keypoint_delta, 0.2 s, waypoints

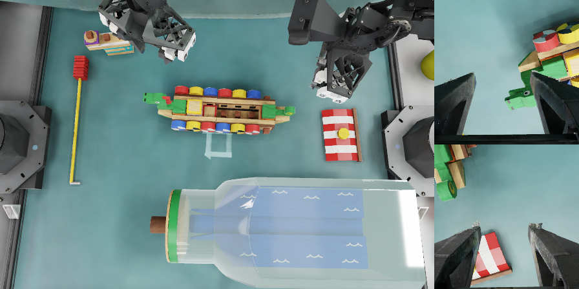R 203 527 252, -16 98 8, 29 -3 96, 40. L -113 508 284, -5 100 0, 90 5 -43, 46. Camera 667, 1 98 21, 100 -1 0

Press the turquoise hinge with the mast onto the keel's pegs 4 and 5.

R500500500499500496501500504 L468498531514499535493501466
